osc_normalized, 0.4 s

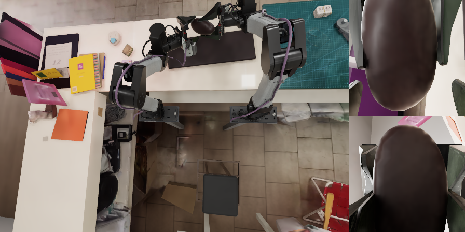R 350 11 164, 5 98 -20, -51 -15 -85, 61. L 356 42 152, 44 -89 -12, -51 -14 -85, 87. Camera -123 5 856, 13 16 -98, 3 -99 -16

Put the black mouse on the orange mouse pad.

[0.000, 0.000, 0.000, 0.000, 0.000, 0.000, 0.54, -0.001, -0.001, -0.002, 0.002, 0.011, 0.002, -0.91]
